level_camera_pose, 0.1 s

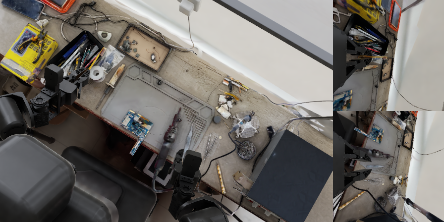R 67 1273 33, 9 81 58, 96 7 -26, 25. L -277 1258 311, 44 62 65, 87 -12 -48, 4. Camera 1363, 0 99 14, 100 0 0
R517818258509581558596507474025 L431814328544562565587488452004

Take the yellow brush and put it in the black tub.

R521821249509577563598505479026 L426814330542563565588488455000
